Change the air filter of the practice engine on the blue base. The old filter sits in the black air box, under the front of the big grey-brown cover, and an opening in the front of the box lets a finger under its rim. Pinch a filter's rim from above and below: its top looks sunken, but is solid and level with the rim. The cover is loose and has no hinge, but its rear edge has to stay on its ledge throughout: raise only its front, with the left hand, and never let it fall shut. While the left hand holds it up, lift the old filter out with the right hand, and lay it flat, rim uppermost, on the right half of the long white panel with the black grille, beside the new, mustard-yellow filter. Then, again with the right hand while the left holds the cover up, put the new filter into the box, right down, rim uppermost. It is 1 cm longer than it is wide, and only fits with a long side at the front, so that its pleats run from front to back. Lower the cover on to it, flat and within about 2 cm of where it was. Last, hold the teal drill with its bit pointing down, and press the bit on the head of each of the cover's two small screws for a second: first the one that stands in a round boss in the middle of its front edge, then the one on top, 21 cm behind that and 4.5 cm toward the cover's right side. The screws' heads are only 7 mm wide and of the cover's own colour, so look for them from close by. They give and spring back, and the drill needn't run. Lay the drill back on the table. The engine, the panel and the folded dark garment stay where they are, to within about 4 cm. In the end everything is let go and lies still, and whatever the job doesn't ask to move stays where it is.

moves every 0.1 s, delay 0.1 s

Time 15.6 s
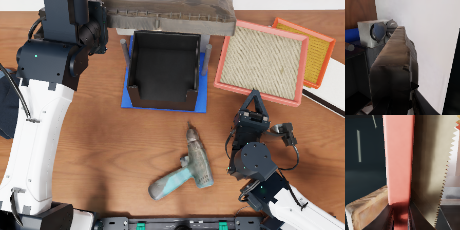C570 R550652321523497597492600505014 L457630355505558581505419558020

R527514502497499499490 L501503500
R536516501496500499490 L500503500
R524514501497499500490 L500503500
R521513502498498501490 L501503500
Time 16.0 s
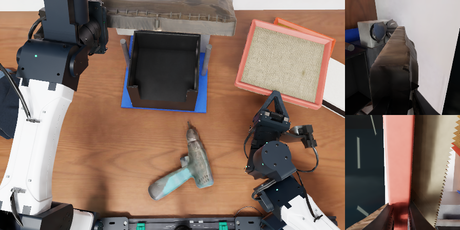C570 R563653321528498596493600504014 L457630355505558581505419558020

R524516504496498501490 L501503500
R534518504495500501490 L501503500
R522515503497498501490 L501503500
R520514504497497502490 L501503500
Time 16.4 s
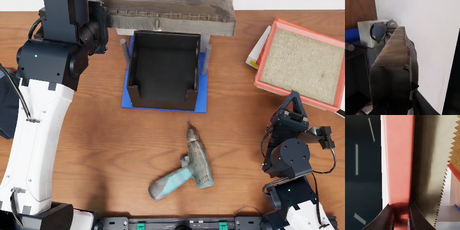C570 R575655322533500594493600502014 L457630355505558581505419558020

R523516506496497502490 L500503500
R533518506496500502490 L500503500
R522517505496499502490 L500503500
R520518506495497503490 L501503500
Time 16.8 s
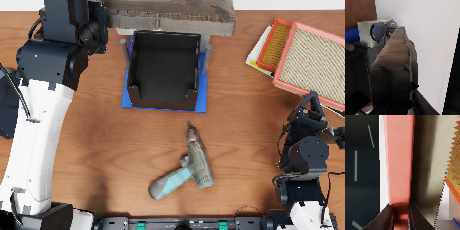C570 R586657323538502593493600501014 L457630355505558581505419558020

R523517507496497503490 L501503500
R533518507496500503490 L501503500
R522513506497499503490 L501503500
R522511506497498503490 L501503500
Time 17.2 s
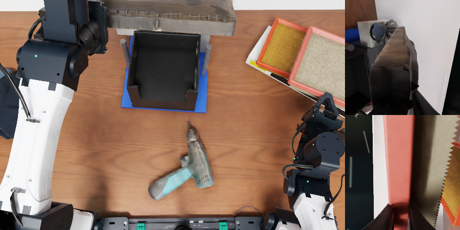C570 R597662323541507591491600497014 L457630355505558581505419558020

R526507508498498503490 L501503500
R535506508499501502490 L500503500
R525499509 L500503500
R525494510501500500490 L501503500
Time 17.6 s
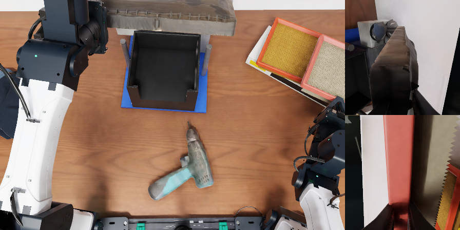C570 R608667324545512589488599493014 L457630355505558581505419558020

R530494511501500500490 L501503500
R539495510500502500490 L501503500
R529496508 L501503500
R528498508500500499490 L501503500
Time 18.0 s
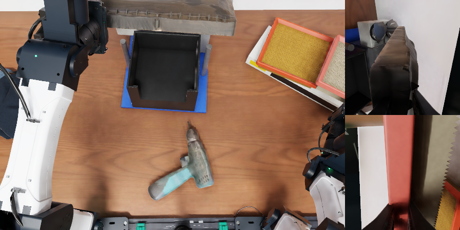C570 R619669325548515586486599491014 L457630355505558581505419558020

R531500510501500499490 L500503500
R540503510500502499490 L500503500
R528501508 L501503500
R522510507500500499490 L501503500
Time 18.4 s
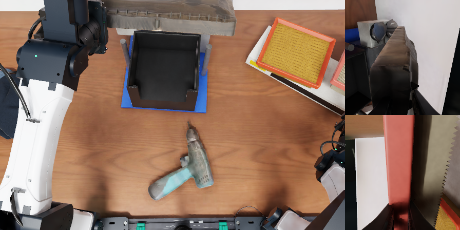C570 R630672326552516584485598490014 L457630355505558581505419558020

R520518508501500499490 L501503500
R522526507 L501503500
R515533504 L501503500
R508529503 L500503500
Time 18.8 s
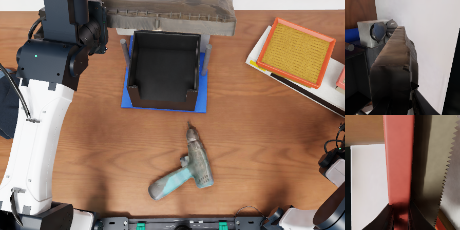C570 R636679328553515584485599492014 L457630355505558581505419558020

R502526503 L500503500
R499529501 L500503500
R498528499497499502490 L501503500
R497526497496499503490 L501504500
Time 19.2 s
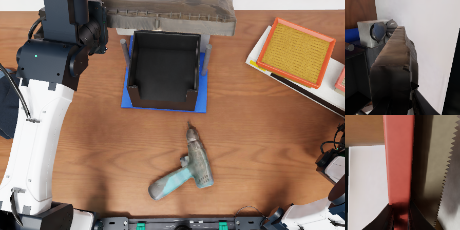C570 R637684329553512584488599494014 L457630355505558581505419558020

R497524496497499502490 L501503500
R497521496 L501503500
R496522496497499502490 L501503500
R496523496497500503490 L500503500
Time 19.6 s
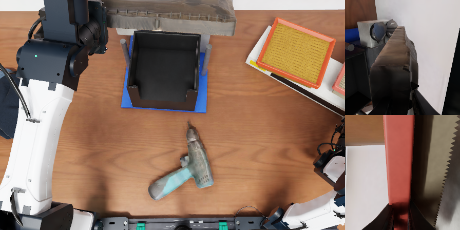C570 R637687329552512584488599493014 L457630355505558581505419558020

R496522496497500503490 L500503500
R497521496497500503490 L500503500
R496517496497499503490 L501503500
R496514496498499502490 L501503500
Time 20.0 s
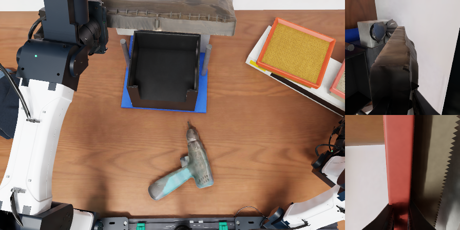C570 R637690329552513584487599493014 L457630355505558581505419558020

R496512496 L501503500
R496513496498500502490 L501503500
R496514496497500503490 L501503500
R496513496497500503490 L500503500
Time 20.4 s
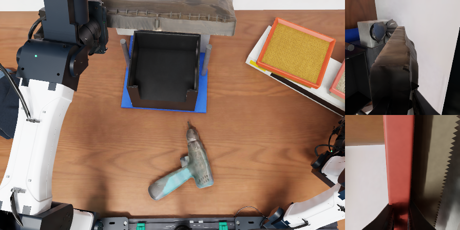C570 R637690329552513584488599493014 L457630355505558581505419558020

R497510497498500502490 L500503500
R499507498 L500503500
R499504499 L501504500
R500502499 L501503500
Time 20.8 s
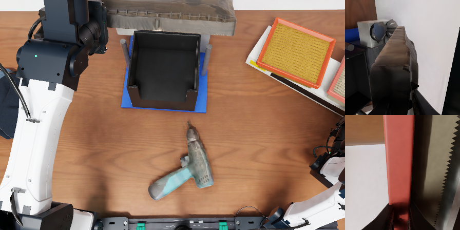C570 R636692329552515584486599491014 L457630355505558581505419558020

R500502499 L501504500
R499502499 L500504500
L500504500
R500501499500500501529 L501504500
R500502500500500501529 L501504500
R500502500499500501520 L501503500
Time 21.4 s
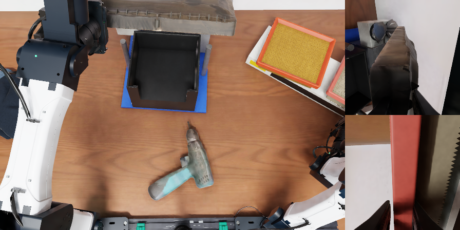C570 R636692328552514584487599492042 L457630355505558581505418558020

R500502500 L501503500
L500503500
L500503500
R500509500 L501503500
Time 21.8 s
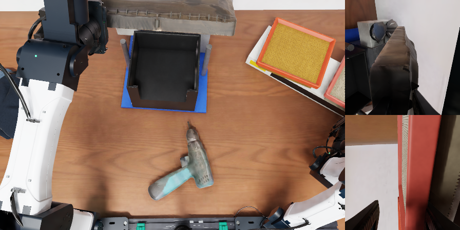C570 R636693328552515584486599491042 L457630355505558581505418558020

R500518500 L501503500
R492520489500493501500 L501504500
R484518477499487503500 L500503500
R471507486499487502500 L500504500
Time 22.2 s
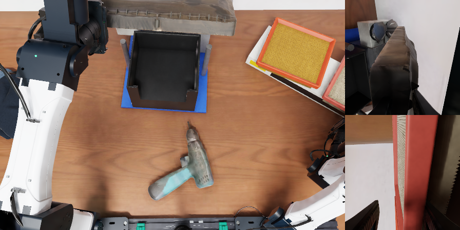C570 R636696324550513586487599493042 L457630355505558581505418558020

R457505503498487503500 L501504500
R454498514499489501500 L501503500
R457491519500493499500 L501504500
R462491520 L500503500
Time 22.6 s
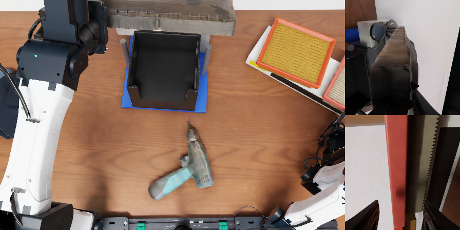C570 R622697326538516591485598489042 L457630355505558581505418558020

R464494521 L500504500
R479498511500505500500 L501503500
R482500510500507501500 L501504500
R479500513500507500500 L501504500
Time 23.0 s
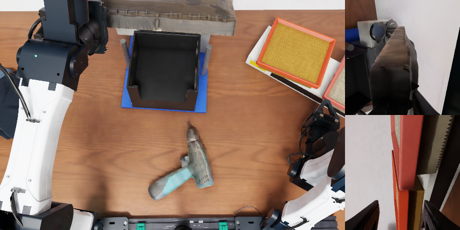C570 R611696333535515592487598489042 L457630355505558581505418558020

R471500519501506500500 L500504500
R483500513501506500500 L500504500
R487501515501507500500 L500504500
R483503520501507500500 L501504500
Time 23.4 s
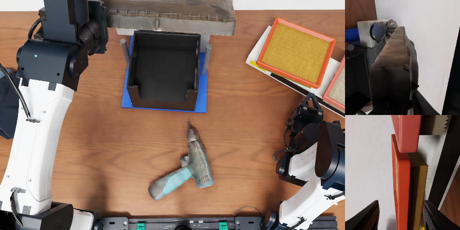C570 R601696338535515592488599489042 L457630355505558581505418558020

R476504524502505500500 L501504500
R483505518501506500500 L501504500
R489505514501506500500 L501504500
R490504513501506500500 L501504500
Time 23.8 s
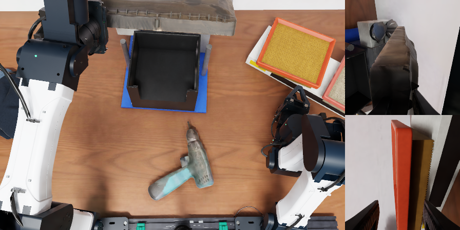C570 R593697345536513592488599491042 L457630355505558581505418558020

R489504513501505500500 L501504500
R490504511501504500500 L500504500
R493504509500504500500 L500504500
R494504508500503500500 L501504500
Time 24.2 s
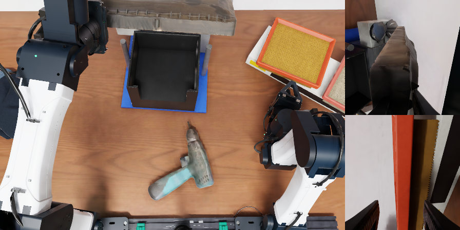C570 R589697349537512592489599492042 L457630355505558581505418558020

R494504508500503500500 L501504500
R494506507 L501504500
R493506507 L500503500
R493505507 L500504500
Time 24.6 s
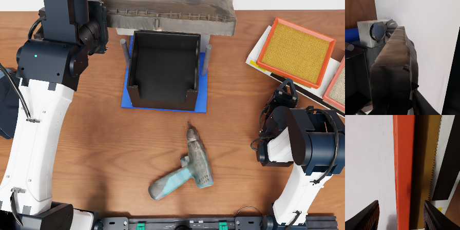C570 R586697351538511592489599493042 L457630355505558581505418558020

R495505505 L501504500
R498505503 L501504500
R500505502 L501504500
R499505502 L500504500
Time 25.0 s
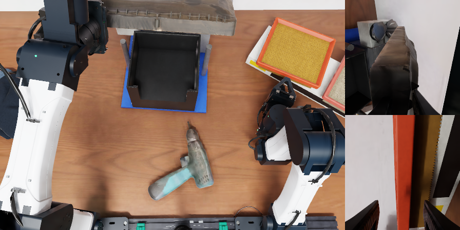C570 R585697352538511592489599493042 L457630355505558581505418558020

R499505502 L500504500
R499505503 L501504500
R499504502 L501504500
R500502501 L501504500
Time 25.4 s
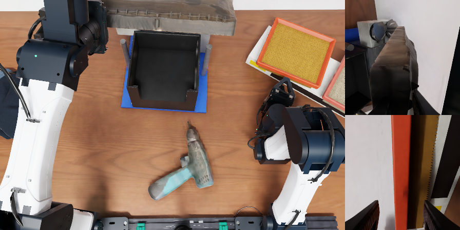C570 R585698352539512591489599492042 L457630355505558581505418558020

L500504500
L500504500
L500504500
L501504500
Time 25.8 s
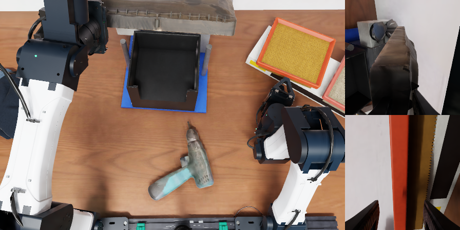C570 R586698352540512591489599492042 L457630355505558581505418558020

L501504500
L501504500
R503500507501500500500 L501504500
R505500512 L501504500
R507500514502500499500 L500504500
R505499509 L500504500
R506500508 L501504500
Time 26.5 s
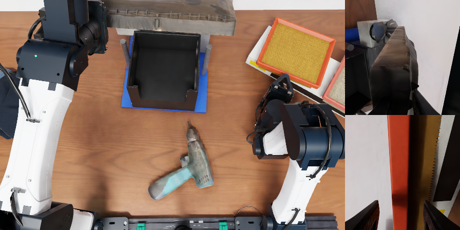C570 R586699356540511591489599493042 L457630355505558581505418558020

R506497508 L501504500
R507497509 L500504500
R507499508501499499500 L500504500
R507500508 L501504500
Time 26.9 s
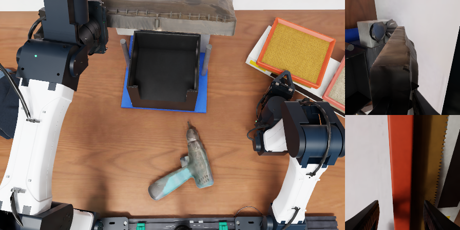C570 R587698358541509591488599495042 L457630355505558581505418558020

R506501508 L501504500
R505499506 L501504500
R503500503 L501504500
R503500501 L500504500
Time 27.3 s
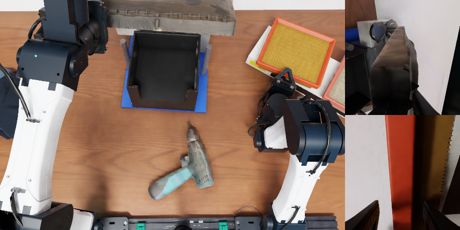C570 R588698360541508591488599496042 L457630355505558581505418558020

R503500501 L500504500
R503500501 L500504500
R503500501 L501504500
R502500501 L501504500
L501504500
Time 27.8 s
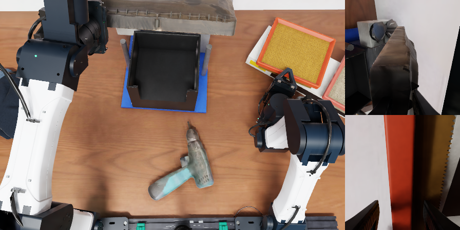C570 R589698360540509591489599496042 L457629355505558581505418558020

L500504500
L500504500
L500504500
L501504500
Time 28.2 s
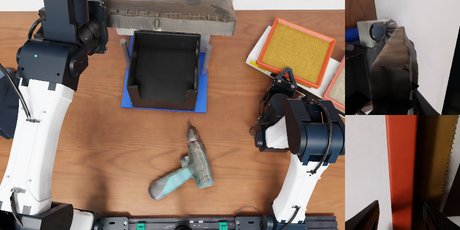C570 R589698361540509591489599495042 L457629355505558581505418558020

L501504500
R500500499501500499460 L501504500
R500500499501500499460 L500504500
R500499499500500500483 L500504500
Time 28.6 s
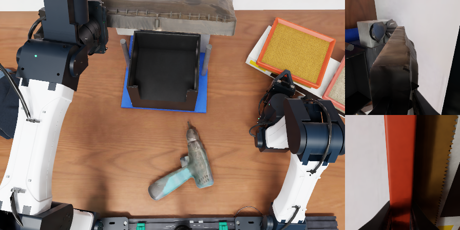C570 R589699361540508591490599495015 L457629355505558581505418558020

R500499500500500500486 L500504500
R501498500501500500486 L501504500
R500498500501500500486 L501504500
R501492500 L501504500
R501485500502500500490 L501504500
R500469500505500500490 L501504500
R500455499507500500490 L500504500
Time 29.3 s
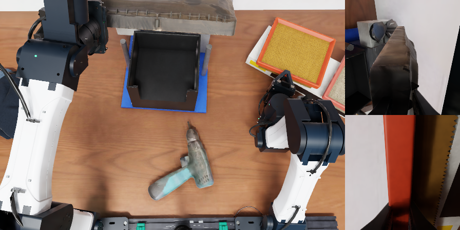C570 R589698361539510591490599494015 L457629355505558581505418558020

R499440496510500500490 L500504500
R498428492513500499490 L500504500
R494427475513497499490 L501504500
R489434459511495499490 L501504500
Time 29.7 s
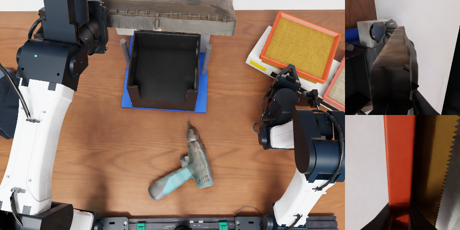C570 R588684358539506592490599498015 L457629355505558581505418558020

R487448453508494499490 L501504500
R486455458507494498490 L500504500
R485461462506494498490 L500504500
R488469473506495498490 L500504500
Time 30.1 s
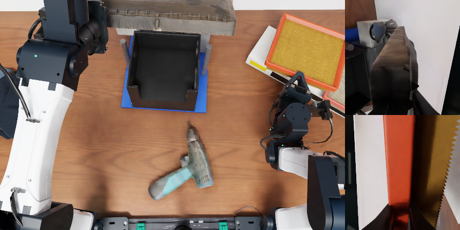C570 R586673343536505593491600498014 L457629355505558581505418558020

R488468473507495498490 L501504500
R485469470506494498490 L501504500
R484467463505493498490 L500504500
R487467473507494498490 L500504500
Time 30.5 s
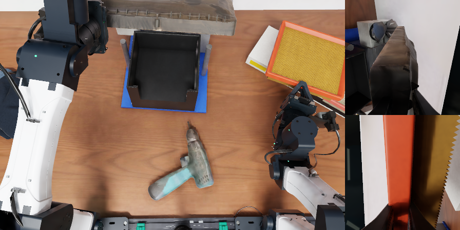C570 R584668333532506594491600496014 L457629355505558581505418558020

R484466474508494499490 L501504500
R481471472506493499490 L501504500
R478469465506492499490 L500504500
R485469475509495499490 L500504500
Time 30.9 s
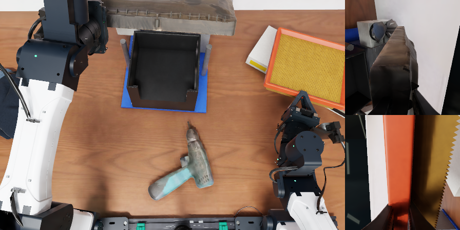C570 R579662324527506596492600496014 L457629355505558581505418558020

R477471481509494499490 L501504500
R469478483506493499490 L501504500
R462481481503493499490 L500504500
R479475485507498500490 L500504500
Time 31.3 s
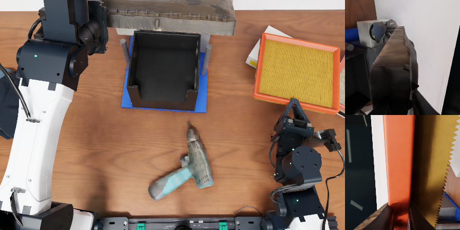C570 R567660318514505599493600495014 L457629355505558581505418558020

R481475491508501501490 L500504500
R477475496508502502490 L501504500
R466477498507499502490 L501504500
R478479498505501502490 L501504500
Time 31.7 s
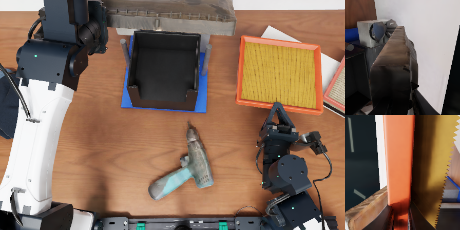C570 R556658316507503600494600497014 L457629355505558582505418558020

R480477499506502502490 L501504500
R476474500507502504490 L500504500
R465475501506499504490 L500504500
R476478500505500504490 L500504500
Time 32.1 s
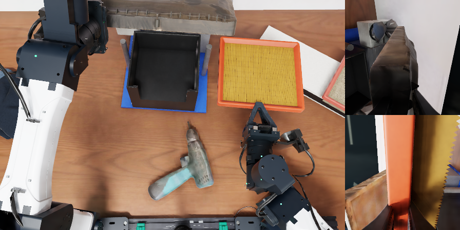C570 R545658316503503600495600497014 L457629355505558582505418558020

R476479500505502504490 L501504500
R472479501506503505490 L501504500
R463477502506502505490 L501504500
R475481501504502504490 L500504500
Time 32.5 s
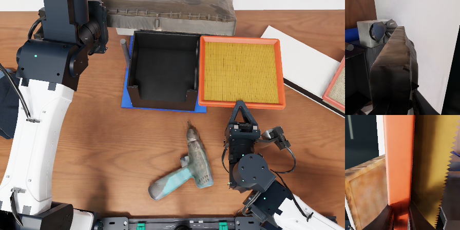C570 R533657317500502600495600498014 L457629355505558582505418558020

R476483501503503504490 L500504500
R472480502504504505490 L500504500
R461481503504503506490 L501504500
R473483501504503505490 L501504500
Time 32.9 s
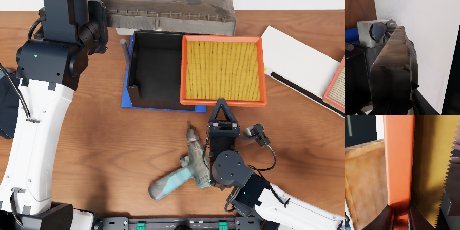C570 R522657318500502600496600498014 L457629355505558582505418558020

R474485502503504505490 L501504500
R471485503503504505490 L500504500
R461485504503503505490 L500504500
R472486501503502505490 L500504500
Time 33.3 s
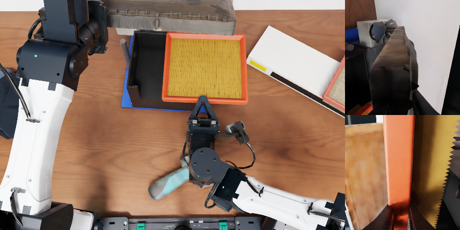C570 R511657320501502600497600498014 L457629355505558582505418558020

R473487504503503505490 L501504500
R471488508503503505490 L501504499
R466490509503502505490 L500504500
R473490505502501505490 L500504500
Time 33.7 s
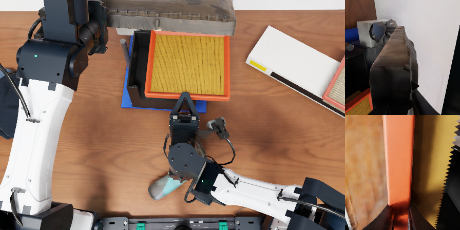C570 R502658323502501600496600499014 L457629355505558582505418558020

R479489504502501504490 L500504500
R482488505503502505490 L501504500
R482490505503502505490 L501504500
R483491504502501504490 L500504500
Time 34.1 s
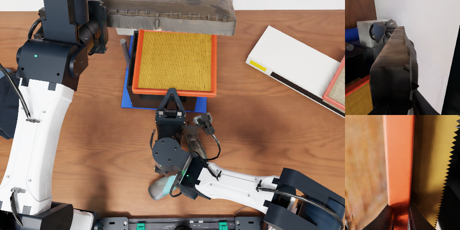C570 R495659326502501600495600499014 L457629355505558582505418558020

R486490502502501504490 L500504500
R488488501502501504490 L500504500
R488489501502501504490 L501504500
R488489500502501504490 L501504500
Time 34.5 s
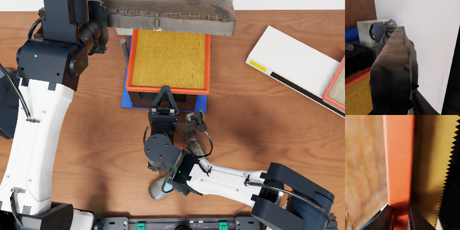C570 R492659328502501600495600499014 L457629355505558582505418558020

R488490500502501504490 L501504499
R490489500502501504490 L500504500
R492489499502501504490 L500504500
R495488497502501504490 L500504500
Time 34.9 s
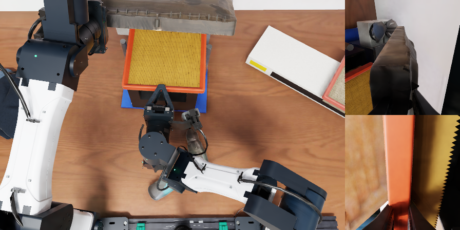C570 R490660329502501600495600499014 L457629355505558582505418558020

R496488497502501504490 L500504500
R496488497502501504490 L501504500
R496488497502501504490 L501504500
R497491497502500503490 L501504500
